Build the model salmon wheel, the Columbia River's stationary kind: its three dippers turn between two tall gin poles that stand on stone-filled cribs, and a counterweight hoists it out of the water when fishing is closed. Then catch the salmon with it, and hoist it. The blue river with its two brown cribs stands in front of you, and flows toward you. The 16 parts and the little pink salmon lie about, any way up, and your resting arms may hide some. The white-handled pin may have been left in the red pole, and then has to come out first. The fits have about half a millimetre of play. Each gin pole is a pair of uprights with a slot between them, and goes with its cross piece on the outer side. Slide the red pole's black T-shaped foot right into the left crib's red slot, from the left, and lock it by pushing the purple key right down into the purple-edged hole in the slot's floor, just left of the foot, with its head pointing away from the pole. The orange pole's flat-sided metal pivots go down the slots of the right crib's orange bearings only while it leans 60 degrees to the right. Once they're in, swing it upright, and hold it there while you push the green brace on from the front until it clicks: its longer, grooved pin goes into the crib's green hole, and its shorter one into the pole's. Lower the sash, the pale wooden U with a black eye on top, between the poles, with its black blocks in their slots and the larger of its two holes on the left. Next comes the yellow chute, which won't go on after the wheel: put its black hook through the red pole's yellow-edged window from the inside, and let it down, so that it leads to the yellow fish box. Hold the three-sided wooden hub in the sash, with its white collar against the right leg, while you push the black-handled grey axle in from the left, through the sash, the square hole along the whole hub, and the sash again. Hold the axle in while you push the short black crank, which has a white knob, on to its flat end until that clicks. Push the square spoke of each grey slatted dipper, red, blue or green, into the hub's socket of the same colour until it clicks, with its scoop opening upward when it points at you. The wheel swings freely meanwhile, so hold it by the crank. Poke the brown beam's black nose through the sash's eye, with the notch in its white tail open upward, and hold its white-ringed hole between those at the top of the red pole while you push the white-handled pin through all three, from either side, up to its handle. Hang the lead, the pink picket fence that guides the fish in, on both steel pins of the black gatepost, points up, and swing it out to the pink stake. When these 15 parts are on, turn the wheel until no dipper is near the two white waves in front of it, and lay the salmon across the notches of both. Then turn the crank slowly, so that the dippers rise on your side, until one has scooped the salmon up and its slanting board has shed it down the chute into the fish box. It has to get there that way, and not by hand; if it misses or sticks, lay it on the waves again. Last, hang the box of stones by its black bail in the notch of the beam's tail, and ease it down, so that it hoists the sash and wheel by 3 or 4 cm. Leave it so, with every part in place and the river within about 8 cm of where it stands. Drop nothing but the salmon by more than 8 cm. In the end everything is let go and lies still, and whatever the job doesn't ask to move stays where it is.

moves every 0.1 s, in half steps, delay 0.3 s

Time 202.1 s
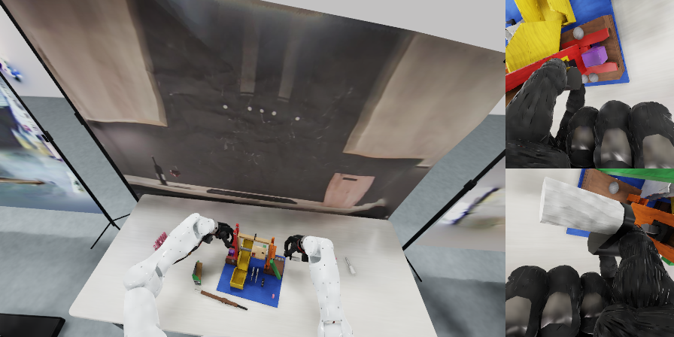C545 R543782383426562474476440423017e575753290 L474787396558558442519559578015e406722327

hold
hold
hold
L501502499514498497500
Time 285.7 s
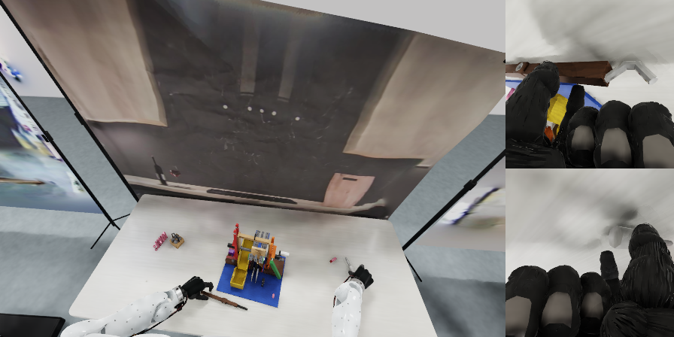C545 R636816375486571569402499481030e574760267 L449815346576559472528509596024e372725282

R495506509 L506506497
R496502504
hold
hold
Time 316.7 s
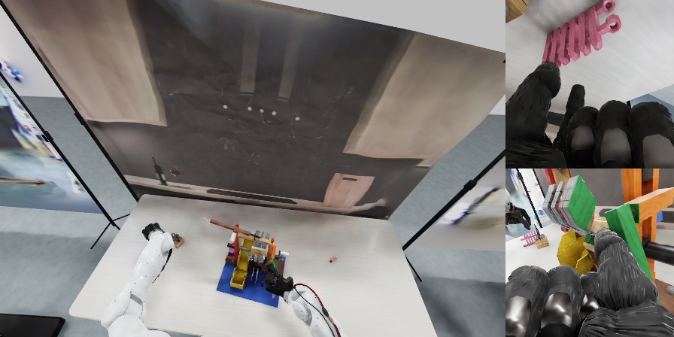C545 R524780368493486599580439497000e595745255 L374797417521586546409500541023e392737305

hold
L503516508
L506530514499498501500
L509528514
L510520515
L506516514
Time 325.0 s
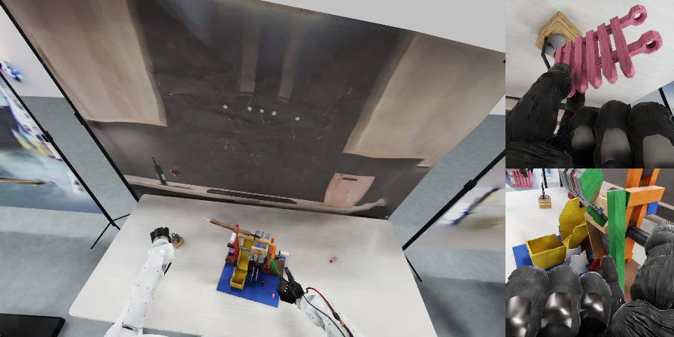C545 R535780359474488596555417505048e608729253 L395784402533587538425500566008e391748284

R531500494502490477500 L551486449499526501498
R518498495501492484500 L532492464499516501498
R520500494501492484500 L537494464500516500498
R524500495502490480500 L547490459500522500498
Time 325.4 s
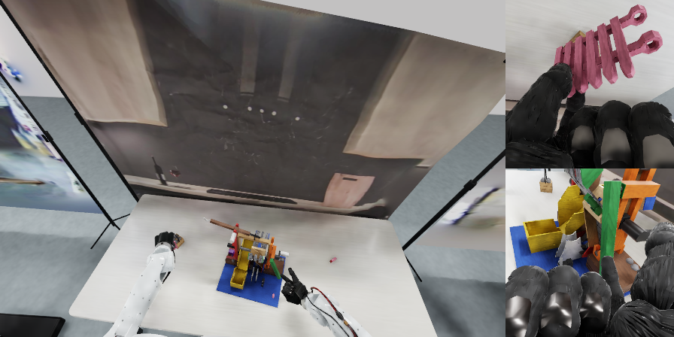C545 R539780357468490594545411506048e611723254 L403782394538587532435501576008e388747276

R531500496502490477500 L557490452500526500498
R520498497501494487500 L535494467500518500498
R520498497503494486500 L537496467499518501498
R525500497502492480500 L549494461499522501498
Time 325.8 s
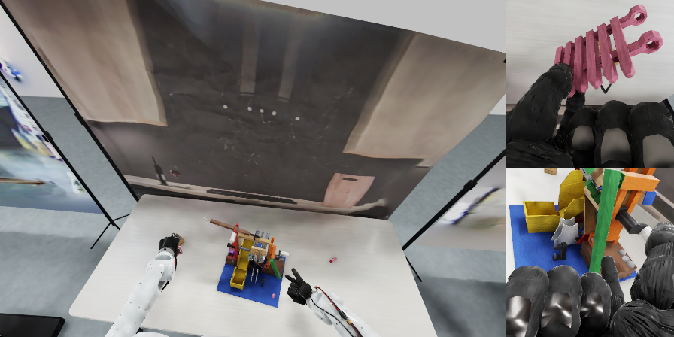C545 R544780356461493592532406507048e613716256 L412780386542587527446501584008e385745270

R532500498502490477500 L560492455500526500498
R532500498502488477500 L560494455500528500498
R532500498502488474500 L560496455500528500498
R531500499502490474500 L558496456500526500498
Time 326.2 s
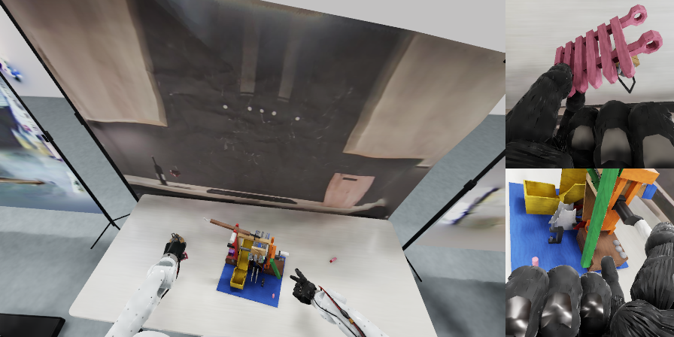C545 R549780356456497590520402506048e615710257 L421779379545587520458501591008e382742265

R531498499502490477500 L560496458497526500498
R531498502502490477500 L564496456497528500498
R533500504504490476500 L561496456500528500498
R533500504504490476500 L563500458500528500498
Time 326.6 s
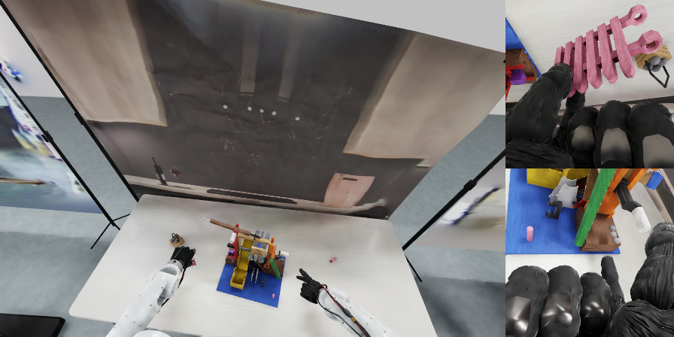C545 R555780355449503586503400505048e616703259 L432777370548587512476500597008e380740262

R534498505502490474500 L564502459497528500498
R534498505502490477500 L561500462499528499498
R534496508502490477500 L561500465500528500498
R537498508502490474500 L564502465500528500498
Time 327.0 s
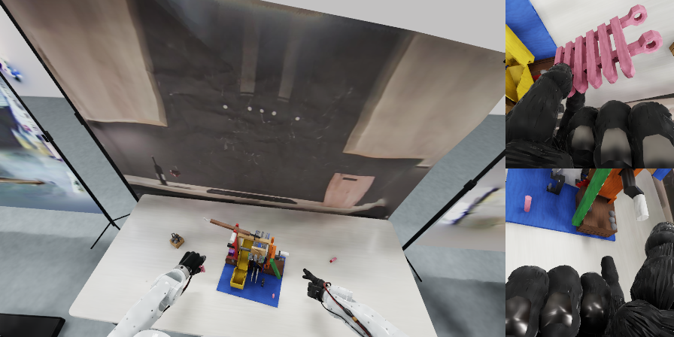C545 R561780355444511582485401503048e617697261 L445777362549587502495501600008e379738261

R533498509504492476500 L560502469500526500498
R534498511504492479500 L562502470500528500498
R536498512504490476500 L567504470500530500498
R533498512502490477500 L563504475499526499498
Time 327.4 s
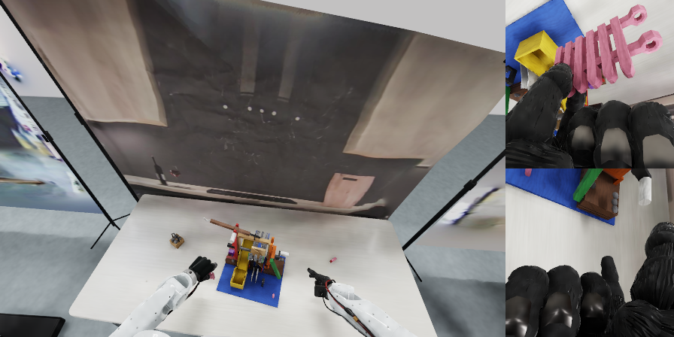C545 R568780356440519578469405499048e617694262 L457777355548587492514502599008e379738263

R531496513502490477500 L562506476499526499498
R536496515504490476500 L564508473500528500498
R533498515504492479500 L560508475501526499498
R531500513504492479500 L562510476500526497498
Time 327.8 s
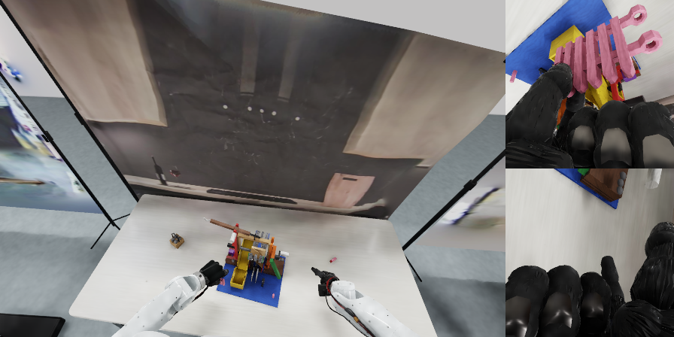C545 R574780358438528574454411495048e617693262 L469778349546587482533502595008e381741267

R533500515504492476500 L566514477499528499498
R531498513504492479500 L560514480500526500498
R531500516502492480500 L560518483500526500498
R536504518502490477500 L565524482500528500498
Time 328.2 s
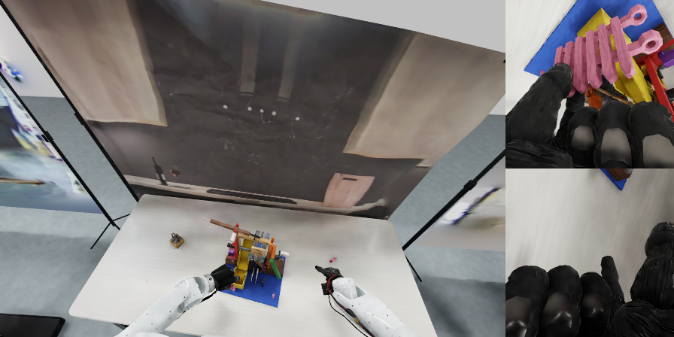C545 R581780360438537570440421489048e617695262 L481780344542587474550502587008e386745272

R532504519505492480500 L562522484499524499498
R530508518504492479500 L561524486499524499498
R533514518502492477500 L565528487500528500498
R530514518504494482500 L562528487500526500498
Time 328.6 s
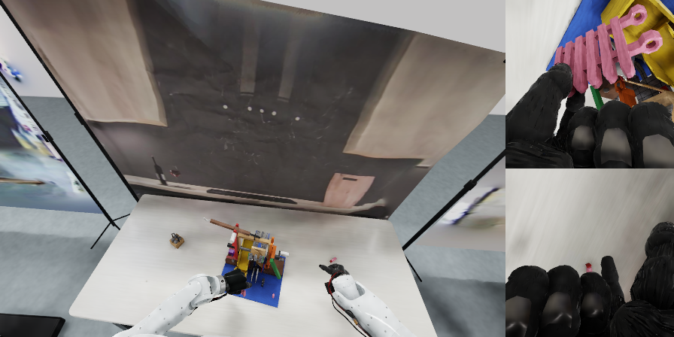C545 R587781363440545566429432482049e617699261 L493784340536587467565502576008e393750279

R530518518504492482500 L563528489499526499498
R532524519502490477500 L565530487499528499498
R532526519501492479500 L562528487500526500498
R530532523502494480500 L562528487500526500498
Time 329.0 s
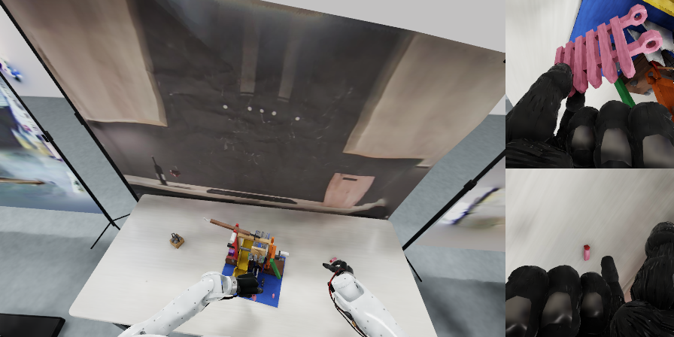C545 R594783366444553563420445475049e616707260 L505790337529587460578502563008e401754286

R533536526504492479500 L566532486500528500498
R529538522501492482500 L562530487500526500498
R533542526502492477500 L537516494499514501498
R537550530504490473500 L511504500
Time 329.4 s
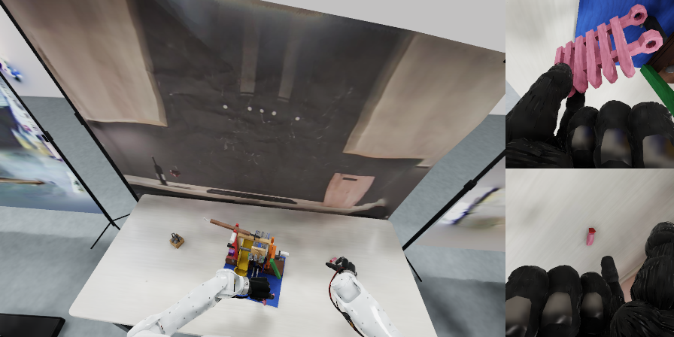C545 R600789371449561560414460468049e614714261 L517796335521587456588502547008e411756293

R526542522502492483500
R526540522502492483500
R530538526504492479500
R527542523501494482500
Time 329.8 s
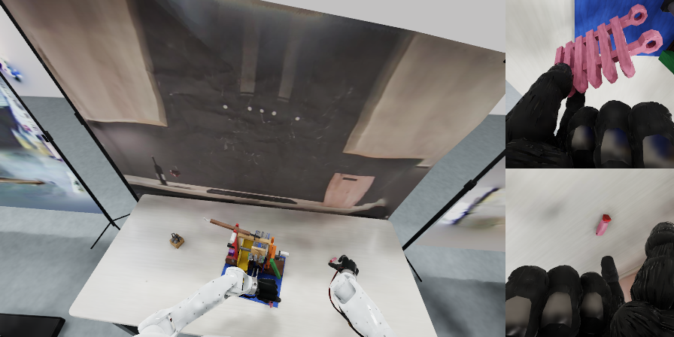C545 R607797375456568558411476461049e611722264 L524799334517587454592503540008e417757297

R514524514501496490500
R513518512501496490500
R514518514501496490500 Le495494509
R513522512501496490500 Le493494510
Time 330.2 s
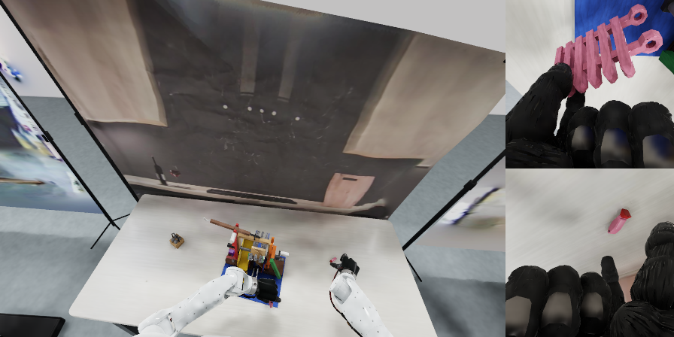C545 R612804379462573557411488455049e609728268 L524799334517587454592503540008e417757297

R512516511501498493500
R509514508500498494500
R507510510501498493500
R506512508503498494500
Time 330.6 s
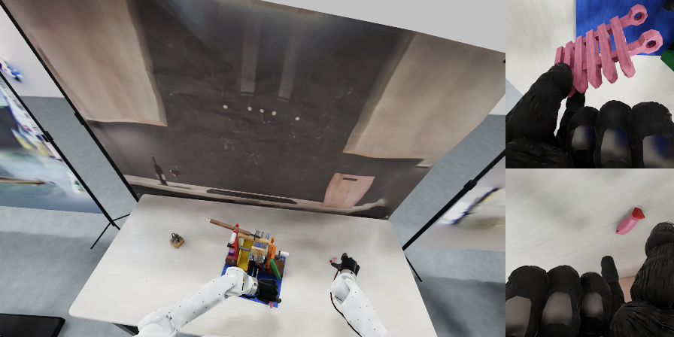C545 R615808382465575556412495452049e607730270 L524799333517587453592503539008e416756298

R506512508501498496500
R507510507501498496500
R503504506
R500502503
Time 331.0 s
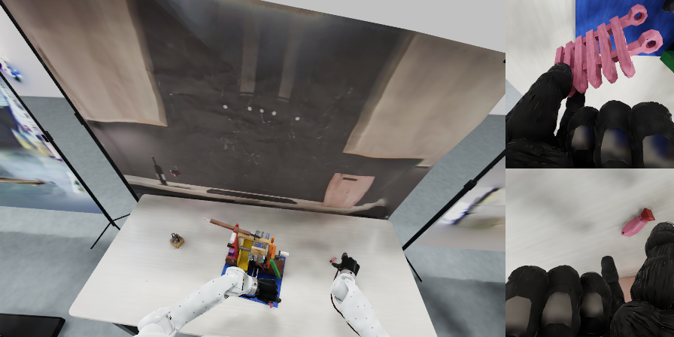C545 R617810383468576556413499451049e606732272 L524799334517587453592503539008e416756298

hold
hold
hold
hold
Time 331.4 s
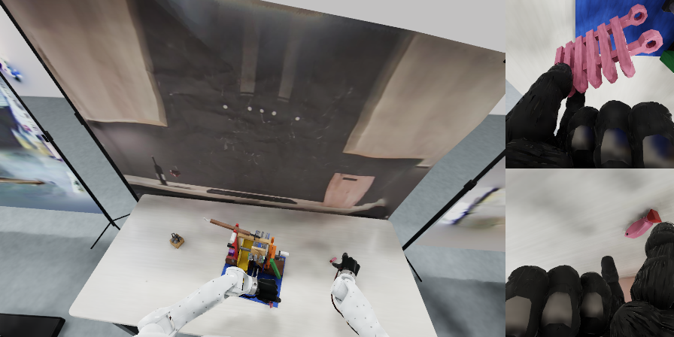C545 R618811384468576556413501450049e605733273 L524799334517587453592503539008e416756298

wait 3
L500502506
L499504510
L500504508
L500502508500502500498
L499502513
L500502511
L500500511
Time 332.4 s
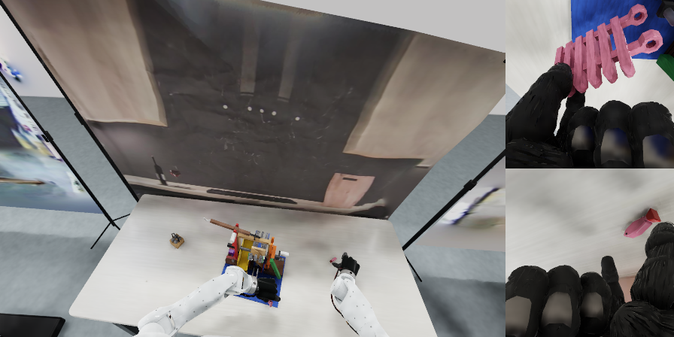C545 R618811384468576557413501450049e605733273 L523800335517587453592503539008e416756299

L497498511
L497498511e496490516
L497498511e496488518
L493500516
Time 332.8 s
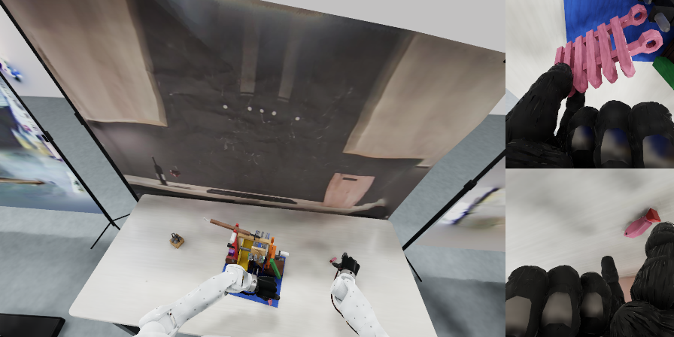C545 R618811384468576557413501450049e605733273 L523800337516587453592504539008e417755300

L495500511
L497500506
hold
hold
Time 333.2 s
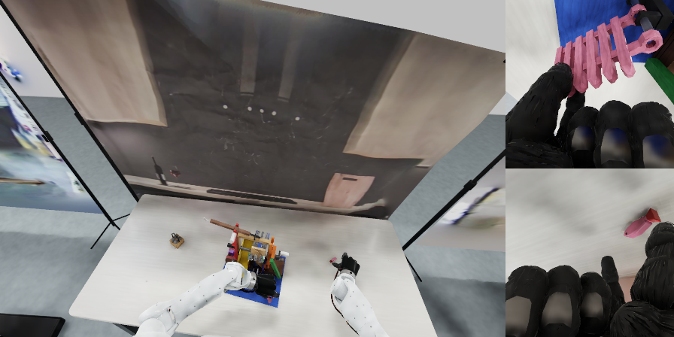C545 R618811384468576557413501450049e605733273 L522800339517587453592503539008e416754303

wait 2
L500506500
L500512500
L500510500
L501510496
L501516496
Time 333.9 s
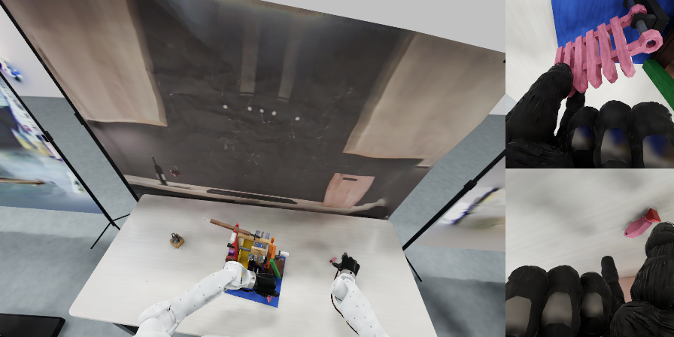C545 R618811384468576557413501450049e605733273 L522800340517587453592503539008e416753303

L498516496
L498518496e499496507
L497520497e499494507
L497512500
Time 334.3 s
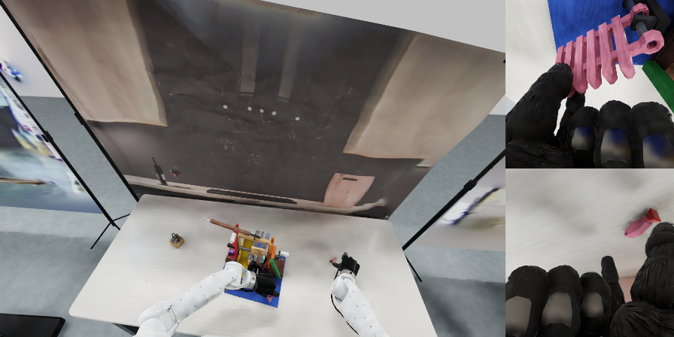C545 R618811384468576557413501450049e605733273 L522802340517587453592502539008e416754303

L501512501500492503498
L500500500500500500498
L500500500500500500498
hold
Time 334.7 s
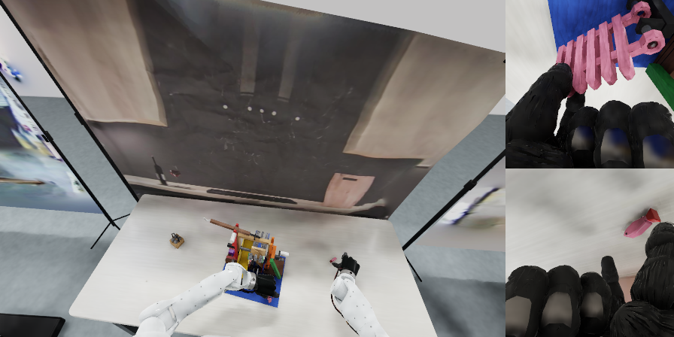C545 R618811384468576557413501450049e605733273 L523803340518586453592502539008e416753304

hold
hold
hold
L500500500497500500498
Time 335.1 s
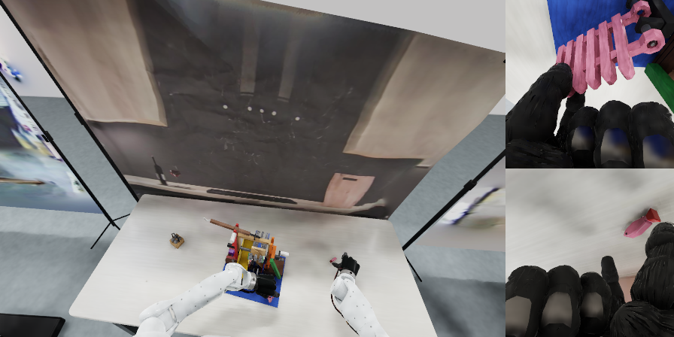C545 R618811384468576557413501450049e605733273 L523803340519586453592502540008e416753303

L499496501494500500498
L497496500492500500498
L499498501493502499499
L499502501
L500506500
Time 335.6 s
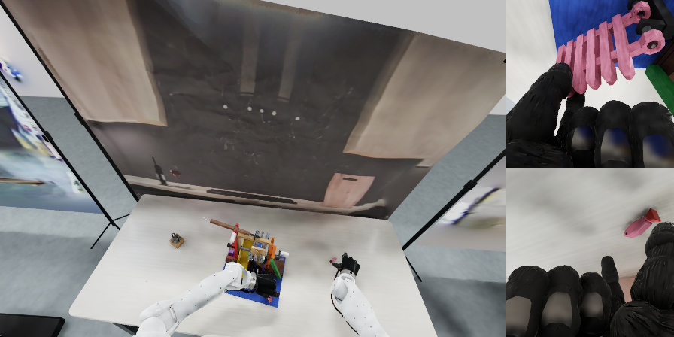C545 R618811384468576557413501450049e605733273 L523803340519585451591503540007e417753304

L500506500
L500508500
L500512500
L497514500
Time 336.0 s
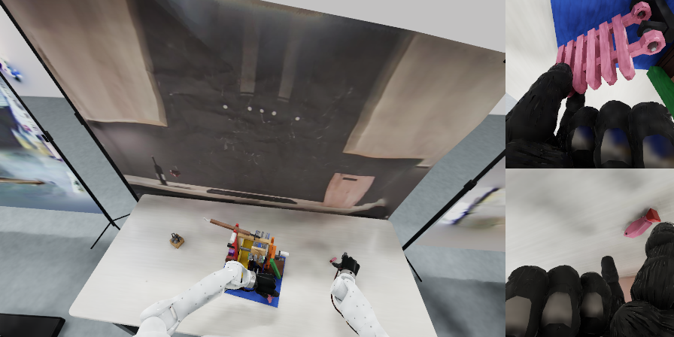C545 R618811384468576557413501450049e605733273 L523803340519584449592503540007e417753304

L497508500
L497504500e496494507
Le496494507
hold
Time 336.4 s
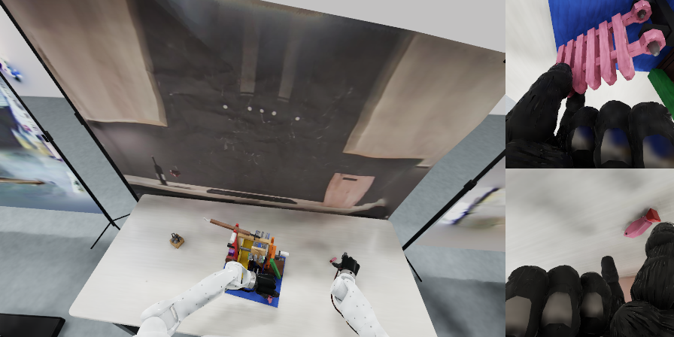C545 R618811384468576557413501450049e605733273 L523805340519584449592503539007e417753304

hold
hold
L504502504500490500499
L510502507500480500499
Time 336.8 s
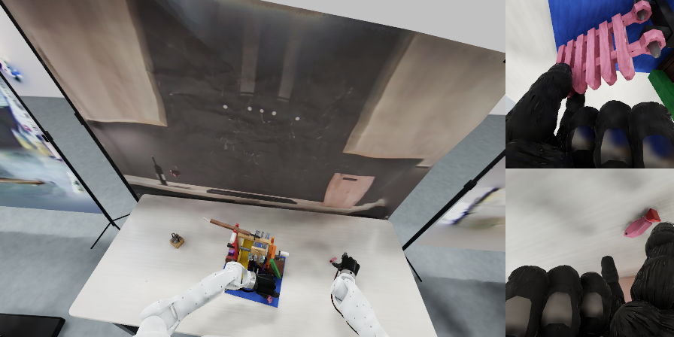C545 R618811384468576557413501450049e605733273 L523805340519584449592503539007e417753304

L511502505500478500499
L513500507500478500499
L507500504500488500499
L500500500500500500499
L500500500500500500499
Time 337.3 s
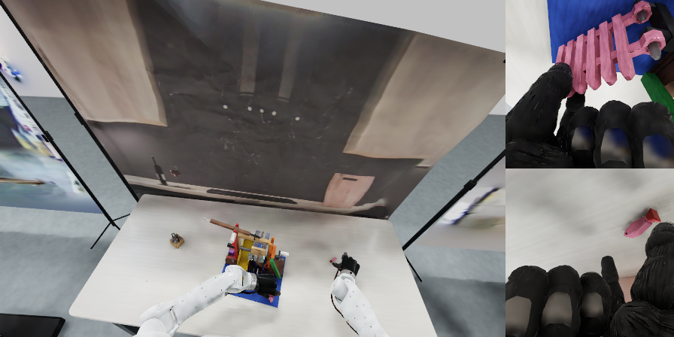C545 R618811384468576557413501450049e605733273 L525805341525584451586503551007e417754302

hold
hold
hold
hold
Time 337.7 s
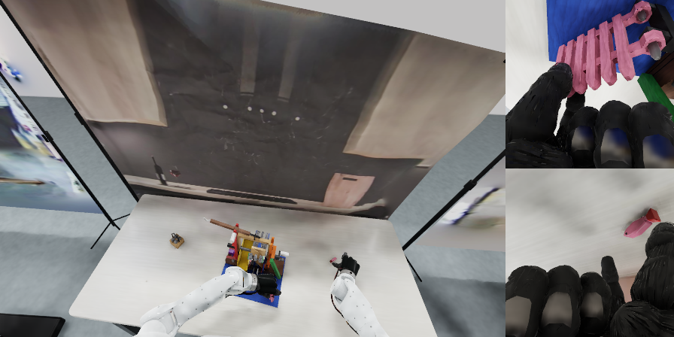C545 R618811384468576557413501450049e605733273 L525805342527584452585503553007e417755301

L503500503500496500499
L504498504500490500499
L507498504500488500499
L507498504500490500499
L503498503
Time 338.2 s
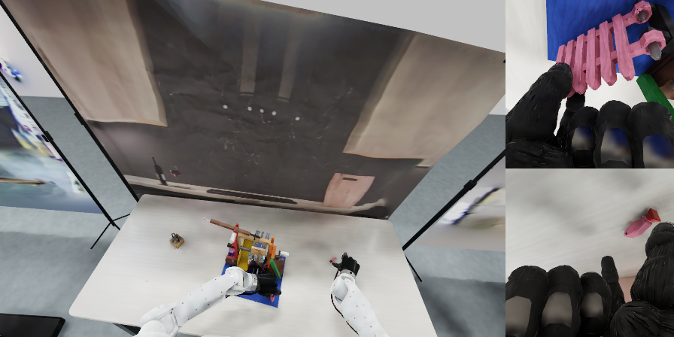C545 R618811384468576557413501450049e605733273 L526805342528583453583503555007e418755301

hold
hold
hold
R493516513501502499500 L501498501501498499522
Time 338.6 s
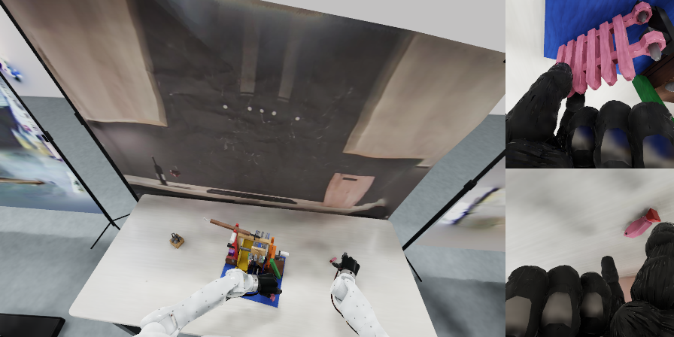C545 R618811384468576557413501450049e605733273 L526805342530583454580504559007e418756299

R486532526506506497500 L501498501501498499522
R481536526 L496484510500500500512
R486528520 L492470511
R495518517 L493466516
R496510510 L497478509
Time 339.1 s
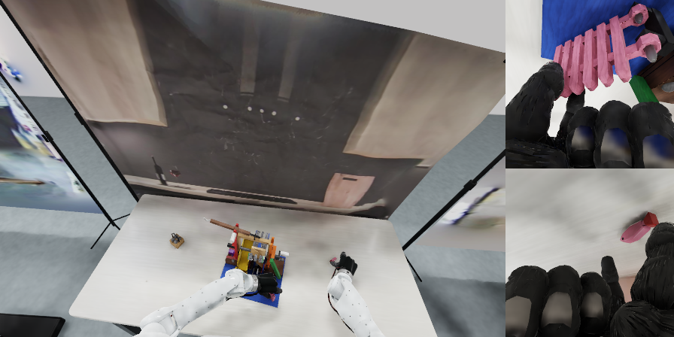C545 R616815387470575559412503452049e602737276 L526805343531584455579504561019e418756299

R497506506 L497482506
R499504504 L496482504
R497504506 L496482507
R496504504 L497482506
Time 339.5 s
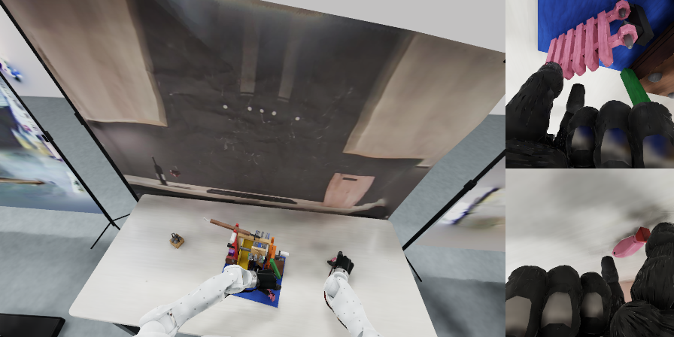C545 R615818389471575559412503453049e598740279 L525801345531584455579504561019e417755300

R499504504 L497484506
R499504504 L497482506
R499504504 L499484504
R497502500 L500488503
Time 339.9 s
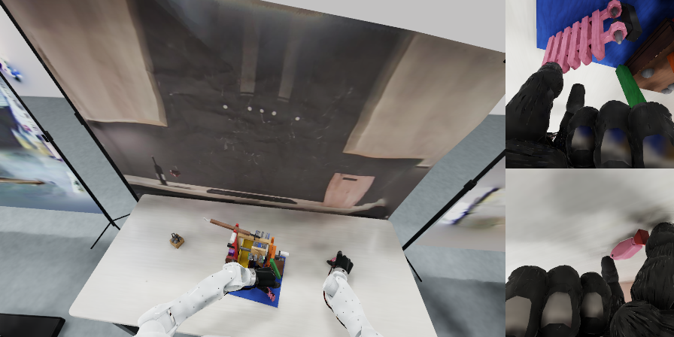C545 R614819390471575559412503453049e597740280 L524798347531584455579504561019e416754301

R497502500 L501494499
R499502499 L503498497
L503498497
L503498497
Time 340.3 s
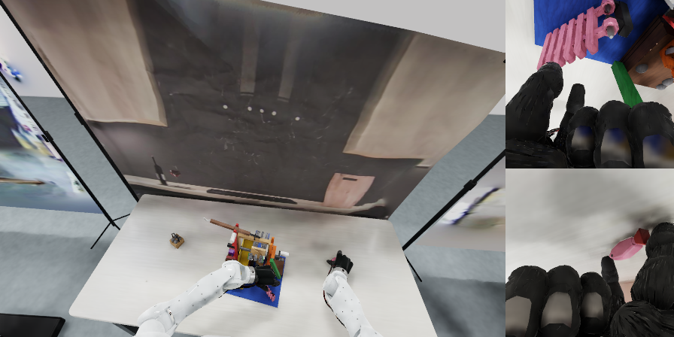C545 R614819391471575560412504453049e597741280 L523796348531584455579504561019e416754302

L503498497
L503498497
L503498497
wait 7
R499502499500500500460 L486476486
R499502499500500500460 L471454472
R503504497497502500466 L461446468
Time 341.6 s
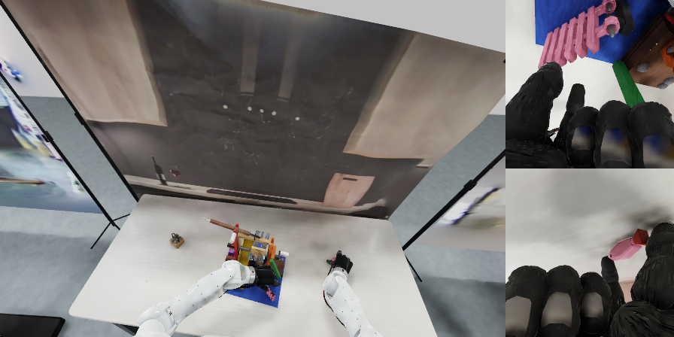C545 R614819391471575559412503453049e597741280 L523796348531584455580504560019e415754302

R503504497497502500466 L456448474
R503504497500500500466 L450448480501498501500
R503504497 L447448486
R503498497 L443454498503498506500
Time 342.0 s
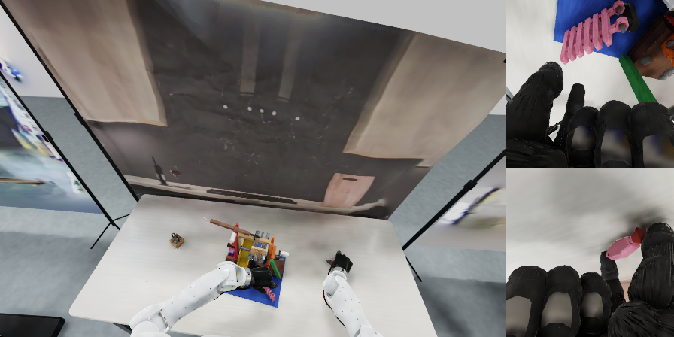C545 R614819391470575559412503452039e597741281 L518787342530583454580503559019e409752300

R501492496 L438460513506496508500
R503488497 L435460521506496508500
R503476500 L434462525506496508500
R504468501 L434464531506496508500
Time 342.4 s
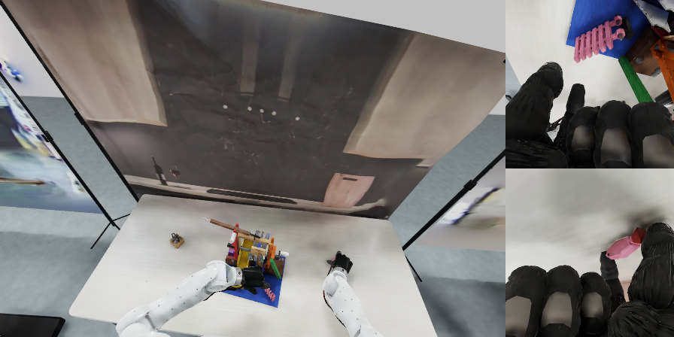C545 R614819391470575559412503452039e597740280 L508778340529585455580505560019e400749298

R504462501 L436466533506496508500
R504460501 L434468534507496510500
R503458503 L433468533506496511500
R504458504 L438470530504496510500
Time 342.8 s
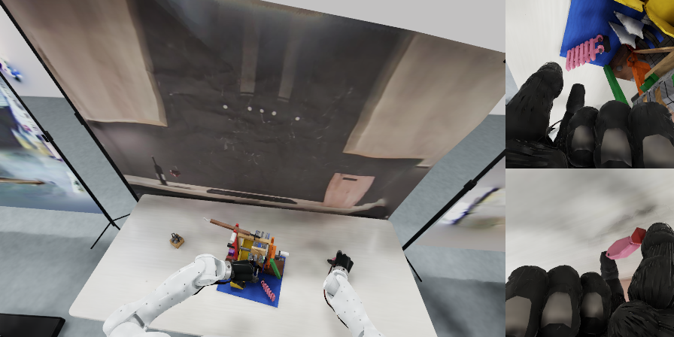C545 R614815390470575559412502452039e599738279 L496770344525587458578507562019e392743298

R504470504 L459478522504496504500
R504484501 L466484518504498504500
R503492503 L468484516503498506500
R504494501 L466484518503498506500
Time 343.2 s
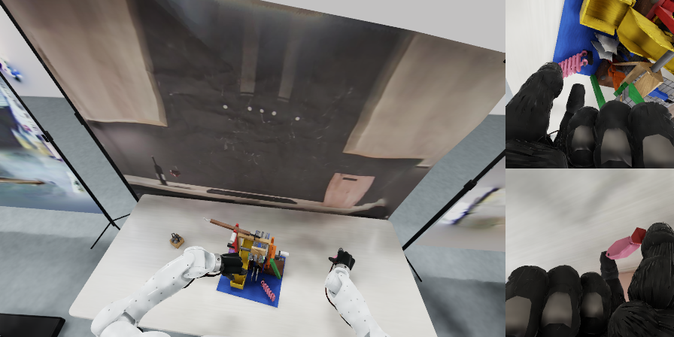C545 R614809390470575559412503452039e602735277 L484765349521590461577510564019e386737298

R504494501 L472488515
R506494503 L478492512502498504500
R504494501 L480492512
R503494503 L482492510
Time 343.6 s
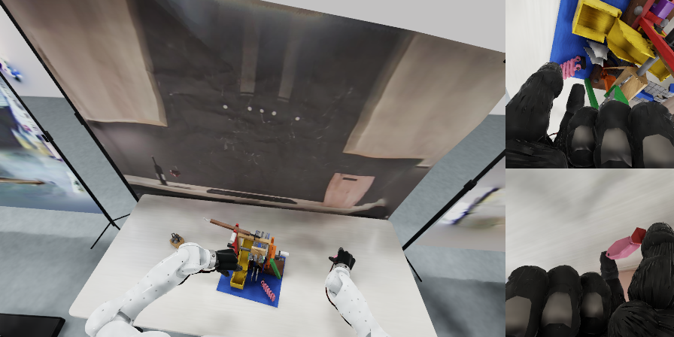C545 R614808390470575559412502452039e603734277 L479762352519591462576511564020e384733298

R504494501 L482494510503496503500
R506494503 L483494509
R504494504 L485494507
R503494503 L490496504
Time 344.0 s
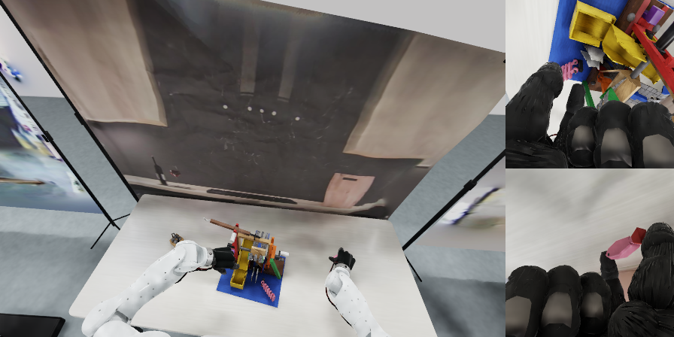C545 R614808390470575559412502452039e603734277 L476760353518591463576512564020e382732298

R503494503 L496498504
R503494503 L497500503
R503494503 L497500503
R503494503 L497500503
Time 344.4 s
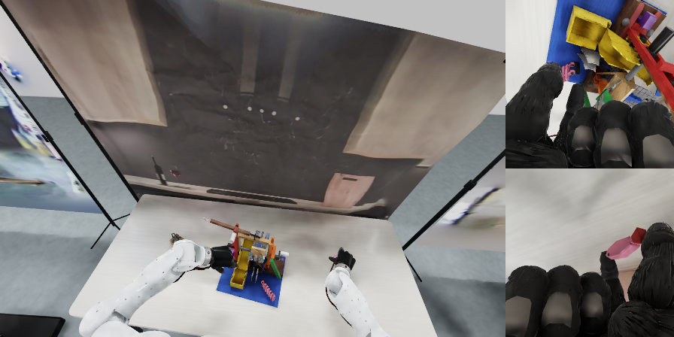C545 R614808390470575559412502452039e603734277 L474759354517592464575512565020e381731297

R503496503 L497500503
R503498503 L497500503
L497500503
hold
hold
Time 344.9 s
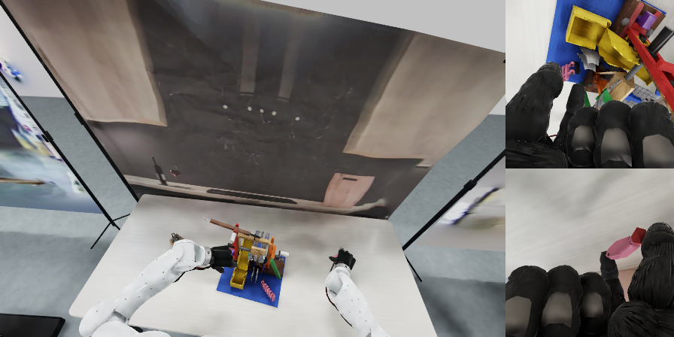C545 R614807390470575559412503452039e603734277 L474759354517592464575512565020e381731297

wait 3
R478490482501490490490
R457480464504478479490
R445484447502472474490
R445488445499472475490
R446486446501472476490
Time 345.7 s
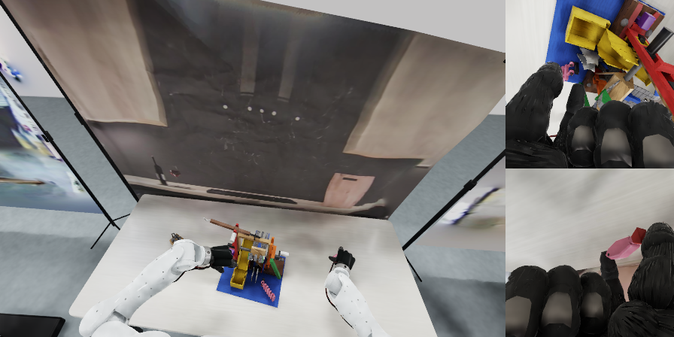C545 R612805389472575559415509448039e604733275 L474759354517592464575512565020e381731297

R448484447502472474490
R448486447502472474490
R447486449502472474490
R448488453501472476490
